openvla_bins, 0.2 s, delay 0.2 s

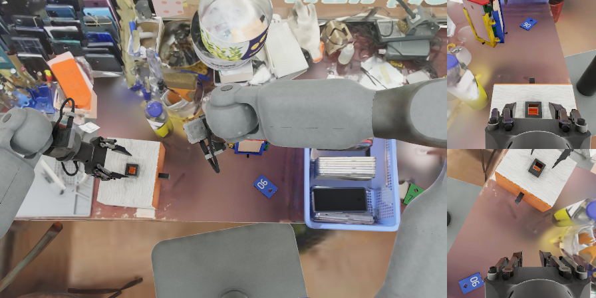R -44 -19 1061, -19 17 97, -44 -90 7, 31. L -248 42 1108, 57 26 78, -10 96 -25, 57. Camera 1228, 0 -25 -97

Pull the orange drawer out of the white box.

112 141 138 117 113 151 93 128 128 128 128 128 128 160
